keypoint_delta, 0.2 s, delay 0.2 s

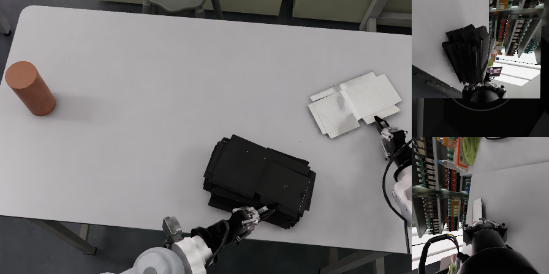R 423 1103 482, -20 42 88, 16 90 -40, 0. L 147 1007 236, 84 28 47, 14 -94 31, 5. Camera 1117, 0 93 36, 100 0 0

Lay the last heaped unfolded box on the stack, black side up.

R500461500498503498497495502 L500501490503477508496524492
